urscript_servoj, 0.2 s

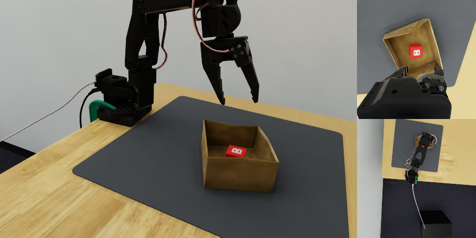R joints 23 8 -20 89 24, 227 -93 123, 21 -9 -97, 98 -2 21, 41. Camera 279 -498 275, -29 85 -44, 94 35 5
servoj([0.3960, 0.1384, -0.3494, 1.5506, 0.4163])
rq_move(164)

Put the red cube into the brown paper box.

halt
